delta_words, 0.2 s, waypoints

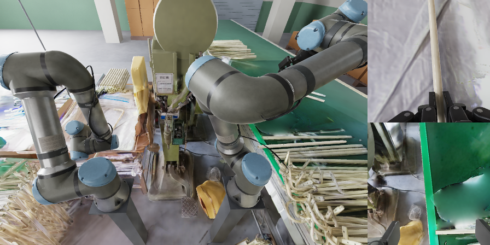R 514 323 727, 1 86 50, 100 -2 2, 88. L -516 809 714, 6 85 52, 99 0 -11, 12. Camera 830, 1 67 74, 100 -2 0

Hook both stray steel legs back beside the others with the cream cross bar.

R left 25 up 9 near 14 tipnear 3 ccw 1 tipright 3 L left 2 up 33 tipright 1 close 11
